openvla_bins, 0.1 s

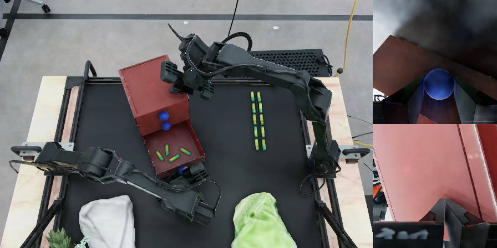R -44 -107 942, -66 30 69, 75 28 60, 0. L -14 162 1023, 5 -39 92, -84 49 25, 29. Camera 1037, -1 -42 -91

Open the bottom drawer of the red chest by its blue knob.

128 128 128 128 128 128 0 128 128 128 128 128 128 1
